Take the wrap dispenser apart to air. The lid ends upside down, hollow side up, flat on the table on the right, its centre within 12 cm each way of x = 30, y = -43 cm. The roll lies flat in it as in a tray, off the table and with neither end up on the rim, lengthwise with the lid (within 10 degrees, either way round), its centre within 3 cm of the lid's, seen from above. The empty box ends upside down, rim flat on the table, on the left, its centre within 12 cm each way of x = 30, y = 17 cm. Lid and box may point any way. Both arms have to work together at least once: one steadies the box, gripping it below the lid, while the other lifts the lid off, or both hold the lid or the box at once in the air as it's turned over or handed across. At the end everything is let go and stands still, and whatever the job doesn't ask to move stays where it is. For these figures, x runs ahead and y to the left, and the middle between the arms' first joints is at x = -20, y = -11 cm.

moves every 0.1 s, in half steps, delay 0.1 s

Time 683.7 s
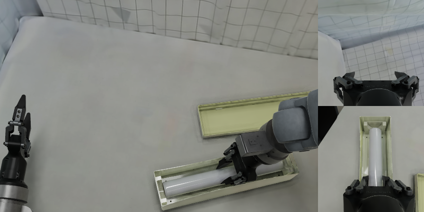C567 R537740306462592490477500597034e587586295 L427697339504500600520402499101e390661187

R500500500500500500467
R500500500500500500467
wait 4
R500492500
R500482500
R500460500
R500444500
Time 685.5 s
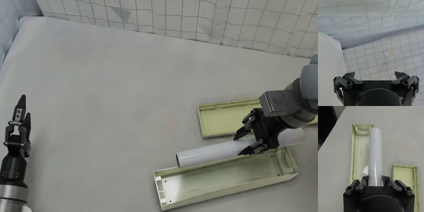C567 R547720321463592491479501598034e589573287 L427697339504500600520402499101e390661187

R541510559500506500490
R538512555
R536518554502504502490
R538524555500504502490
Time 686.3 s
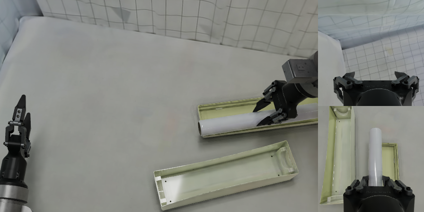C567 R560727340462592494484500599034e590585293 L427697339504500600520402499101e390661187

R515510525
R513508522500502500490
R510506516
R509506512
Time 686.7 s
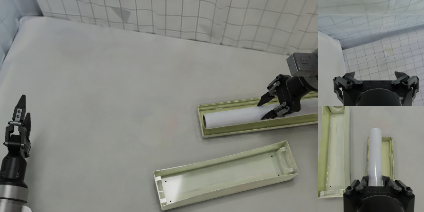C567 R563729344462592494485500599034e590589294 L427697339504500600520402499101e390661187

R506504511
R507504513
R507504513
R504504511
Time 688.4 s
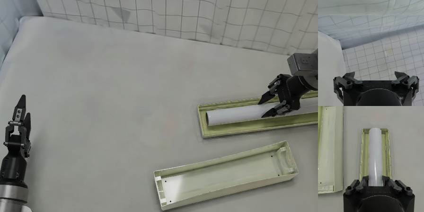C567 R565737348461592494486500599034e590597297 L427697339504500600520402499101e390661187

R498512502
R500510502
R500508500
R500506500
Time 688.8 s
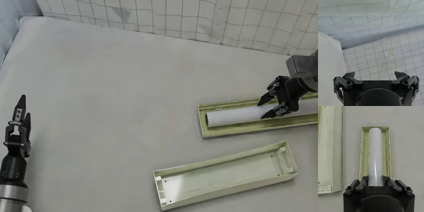C567 R565739348461592494486500599034e589599298 L427697339504500600520402499101e390661187

R500502500500502500521
R500500502500502500521
R500500500500500500518
R500500500500500500506
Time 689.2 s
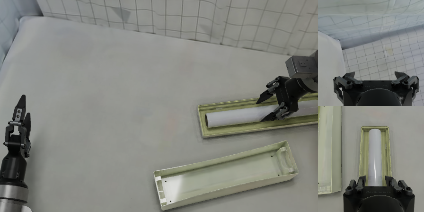C567 R565739348461592495486500599053e589599298 L427697339504500600520402499101e390661187

hold
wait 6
R500488500
R500478500
R491462488500498500508
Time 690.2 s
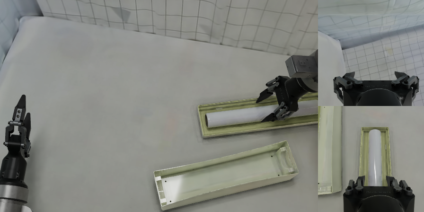C567 R565737349461592495486500599054e589597297 L427697339504500600520402499101e390661187

R480454473500496498508
R467462458502494498524
R458476445502492498520
R457486440498492498513
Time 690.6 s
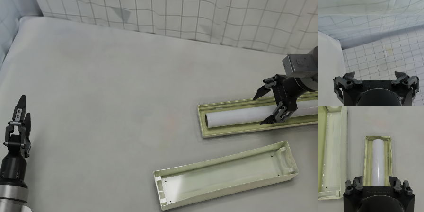C567 R559730342463593495483499599077e589588295 L427697339504500600520402499101e390661187

R459486439498494500520
R459484439500496500517
R459484433498498500512
R461488430498498500509
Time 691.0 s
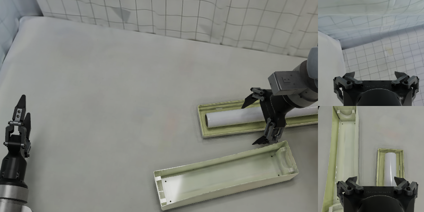C567 R552728332463593494481499598094e589581292 L427697339504500600520402499101e390661187

R465492430498496500506
R467494429498496500505
R481496457
R486498460
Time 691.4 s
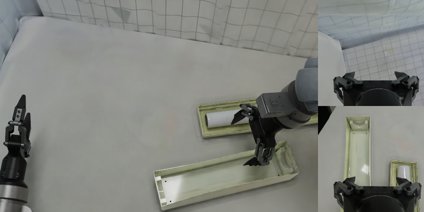C567 R544726319463593492478500598101e588576290 L427697339504500600520402499101e390661187

R488498462
R487498456498498500500
R489498466
R492498473
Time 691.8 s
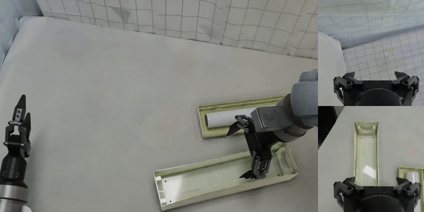C567 R542726313463593492478500598101e589574289 L427697339504500600520402499101e390661187

R494498479
R496498482500498500500
R497498484
R499498484
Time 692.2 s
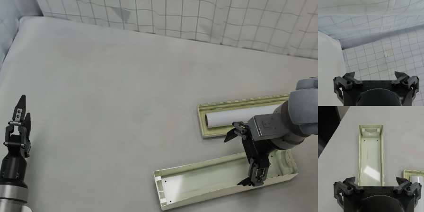C567 R540725309463593491477500597101e589573288 L427697339504500600520402499101e390661187

R499498484
R499498486500498502500
R498498492
hold
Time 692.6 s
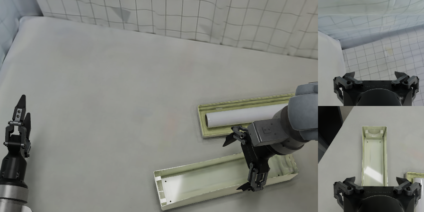C567 R540725307463592491476500597101e589573287 L427697339504500600520402499101e390661187

hold
hold
R497508496
R495516495
R490530490498500498500
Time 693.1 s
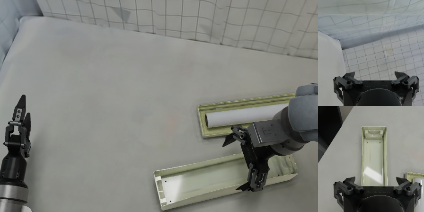C567 R540726306462592492476499597101e589574288 L427697339504500600520402499101e390661187

R488536492
R489530494
R493526497
R494524499
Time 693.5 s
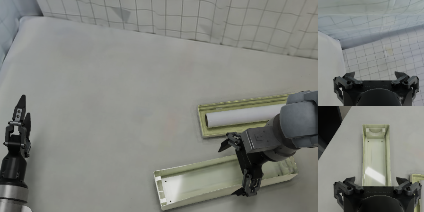C567 R538732305463592491477500597101e588578291 L427697339504500600520402499101e390661187

R496522499
R496518499
R496516499
R496516499
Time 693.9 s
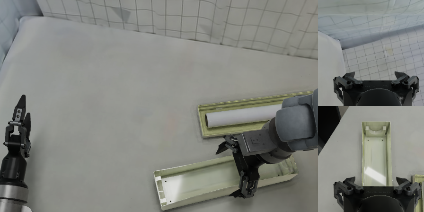C567 R537736305463592491477500597101e588581293 L427697339504500600520402499101e390661187

R498516498
R498512500
R498508500
R498504500500500500460e508508498
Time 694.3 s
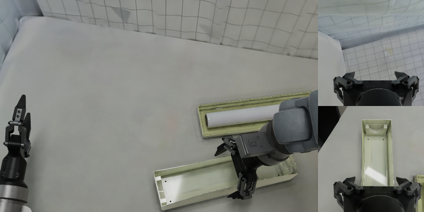C567 R537738305463592491477500597101e588583294 L427697339504500600520402499101e390661187

R498502500500500500460e507506496
R500502500500500500460
R500502498500500498460
R500502498500500498460
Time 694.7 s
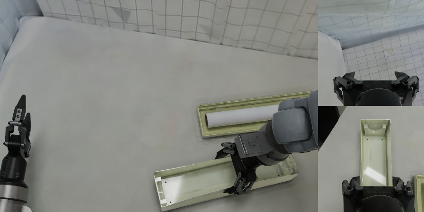C567 R536738305463592491477500597077e588584294 L427697339504500600520402499101e390661187

R500502500500500500460
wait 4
R502494498 L502500500
R502486498 L504498501502502500500
R495468503496502503490 L511494502504504499500
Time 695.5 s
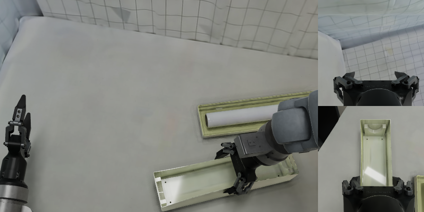C567 R536737305463592491477500597077e588583293 L428697339504500600520402499101e389661187

R488454511493504506490 L513490503506506501500
R470448525488510511490 L515490505506506501500
R459448537483514516490 L517490505506506501500
R452450545482516520490 L519488504508506498500
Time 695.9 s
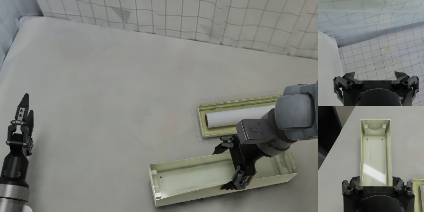C567 R531728307456588484483509598077e589580292 L430695340508496600520402494101e389662188

R452456547480518521490 L517488505508506498500
R470476531488510513490 L511494504
R470478533489510515490 L511494504504504499500
R456466532480516521490 L515490505506506501500
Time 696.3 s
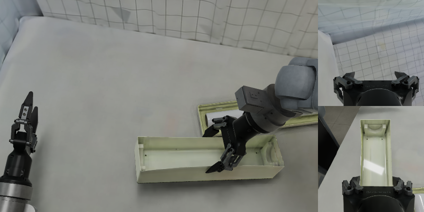C567 R524722313446581479490518598077e590583292 L433694341511492599519402490101e389663189

R450462545476518523490 L517488505506506501500
R450464545476518523490 L517490505506506501500
R452466545478518523490 L519488504508508498500
R452464543478518523490 L517488505508508498500
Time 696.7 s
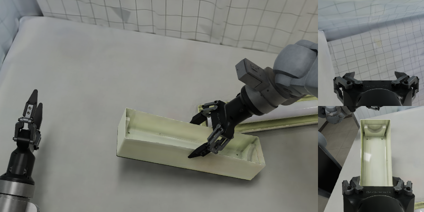C567 R513713321429565473498536593077e591592295 L437691341516487598519403484101e388665191

R452460543478518523490 L515490505506506499500
R452458543476518523490 L517490505506506501500
R471476526486510513490 L511494504504504501500
R471478526489510515490 L511494502504504499500
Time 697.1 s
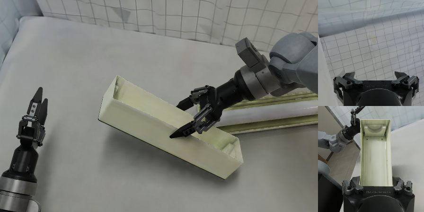C567 R504706328418550474503550587077e591600297 L439689342519484597518404480101e387666193

R456462532480514521490 L515490503506506499500
R449458539476518523490 L517488505508506498500
R449460539479518525490 L517490505508506500500
R449460537477518525490 L519490504506506501500
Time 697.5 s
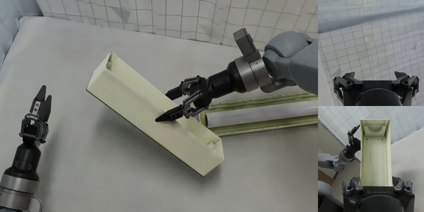C567 R496699334409535477504561579077e590607298 L442687343522480595516404476101e387667195

R449460537476516523490 L517490505506506501500
R447460538476516523490 L517488505508506498500
R447460538477518525490 L517490505508508498500
R448460533477518525490 L517490505506508501500
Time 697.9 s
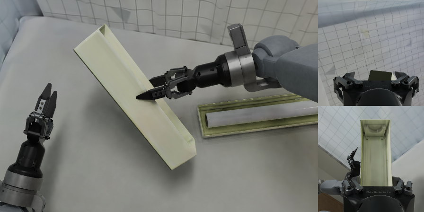C567 R486692342402516485502575566077e589615299 L445685344526475593515406471101e387669197

R448458533477518525490 L515490505506506501500
R446458536478518523490 L517488505508506498500
R451464531480514521490 L517490503506506499500
R465472519485510515490e499532496 L511494502
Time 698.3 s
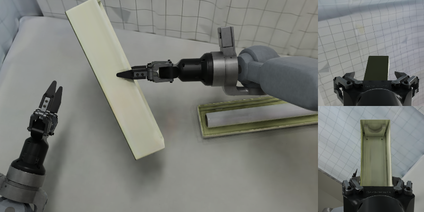C567 R475683350400496498496586552077e587623300 L449682345531471591513407466101e386671200

R473478516488508513490e503528493 L511494502504504501500
R479474517490510512490 L511492502504504501500
R479478515490508510490 L509494502504502499500
R482480510492506510490 L508496500
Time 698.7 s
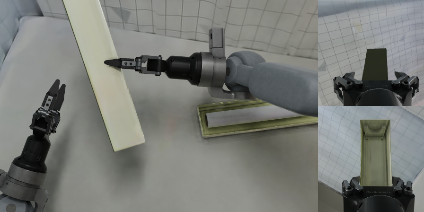C567 R470680353401489505493589545077e587628299 L451681345532469589513408463101e386672202

R484484510493504508490 L506496501502502500500
R489488504
R491488504497502505490 L505496503504502499500
R491488506497504505490 L507494503504504499500
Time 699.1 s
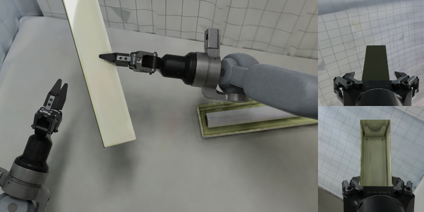C567 R468678355401487508491590542077e586629299 L451681345533468589512408462101e386673203

R487488505495504505490 L511494502504504499500
R489488504497504505490 L508494500
R494490501 L506496501504502499500
R498492500 L506496501
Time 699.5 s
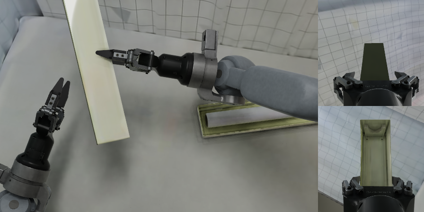C567 R467677355402485511490591540077e586630299 L453679345535466587511409460101e386674204

R498494502 L504498501
R498494502
R498494502
R500496500
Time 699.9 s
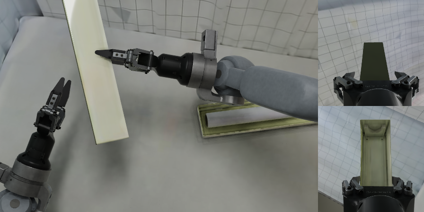C567 R467677356402484511490591541077e587630299 L453679346535465587511409459101e387674204

Re503508495
hold
hold
hold
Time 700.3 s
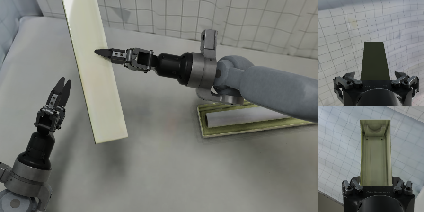C567 R466676356402484511490591541077e587631299 L453679346535465587511409459101e387674205

hold
L506498507
L511494514500502502500
L520490528
L523486534
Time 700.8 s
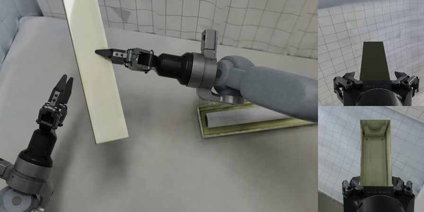C567 R467676356402484511490591541077e587631299 L455678348536465587511409459101e387676206

L520484527
L519490521
L518494519
L513494516
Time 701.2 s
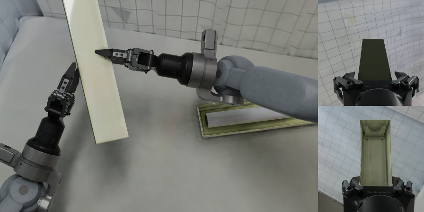C567 R467676356402484511490591541077e587631299 L460676353536465586511410459101e389679211

L511496512
L508498509
L508498509
L508498511
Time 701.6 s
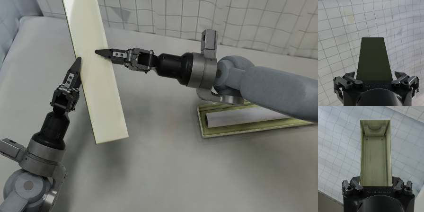C567 R467676356402484511490591541077e587631299 L462675355536465586511410459101e390681212

L509498512
L506500509
L503502505
L501504504498500500460
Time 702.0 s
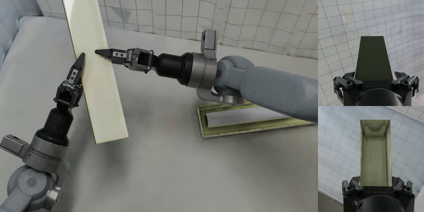C567 R467676356402484511490591541077e587631299 L464674356536465586511410458101e391682214

L499504504498500500460
L498502502498500500460
L500498500500500500460
L500498500500500500460
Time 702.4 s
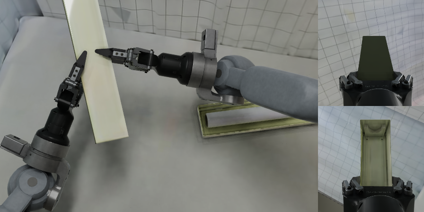C567 R467676356402484511489591541077e587631299 L463675357536465587511409459085e391682214

L500498500500500500460
hold
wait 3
R500502500500500500525
R500502498500500500525
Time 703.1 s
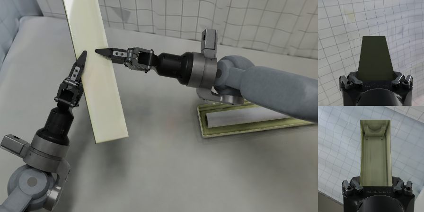C567 R467676356402484511490591541079e587631299 L463675357536466587511409459085e391682214

R500502500500500500523
R498496502500500500508
hold
hold
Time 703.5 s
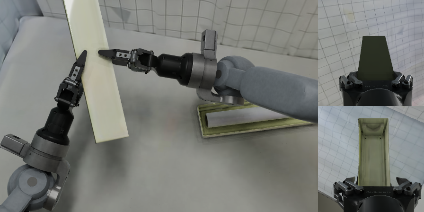C567 R467676356402484511490591541102e587631298 L464675357536465587511409459085e390682214

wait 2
R508498500
R519500502
R538502504 L496508501499500504490
R553506509 L492516502496498509490
R549506510 L487536505492494520490
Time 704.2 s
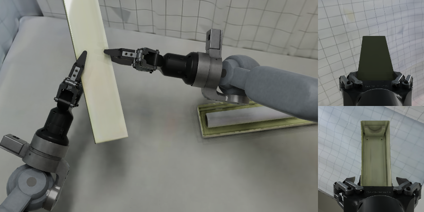C567 R471676356402484510489591540102e589630298 L463676357537467587513409460085e390681214

R534506507 L483544506489492527490
R517502503 L481548506486492531490
R509502502 L483546506487492533490
R504502501 L487542507487492533490
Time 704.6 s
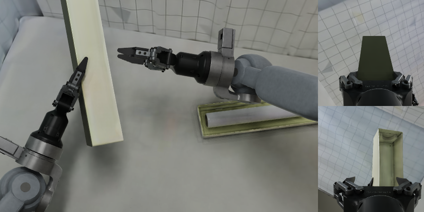C567 R476677357402484511490591540102e591630296 L460686358537482591533411469085e385678213

R504502501 L487542507487492533490
R504502499 L491536506486494531490
R504502499 L493536506486494531490
L495534505487494533490
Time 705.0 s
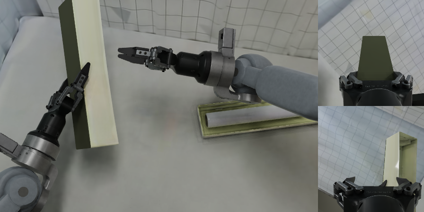C567 R476677357402484511490591541102e591630296 L456697360533504594559421482085e380675215

L495534505487492533490
L498528509488492531490e503510516
L498528509486494531490
L496528509486494531490
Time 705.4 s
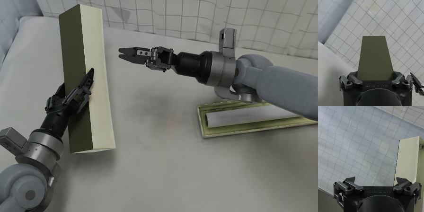C567 R476677357402484511490591541102e591630296 L455706361525522594577437494085e379675218

L496526509486494531490
L496528509486494531490
Re503510495 L496528509487492533490
Re503510495 L496530509487492533490
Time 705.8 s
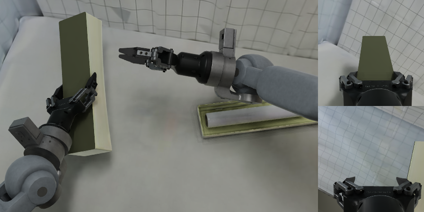C567 R476677357402484511490591541102e591630296 L453713362515536592589455503085e380678224

L498530509486494531490
L492532512484494532490
L490534512484492532490
L490534512486492530490
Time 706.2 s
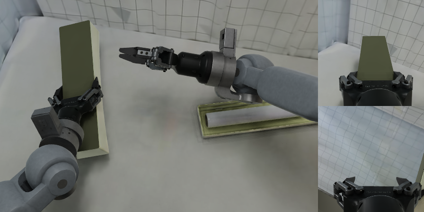C567 R477677357402484511490591541102e591631296 L451722364498549587598482512085e387685233

L492538510483494528490
L494536509488496521490
L498530509494496511490
L496530503495498507490
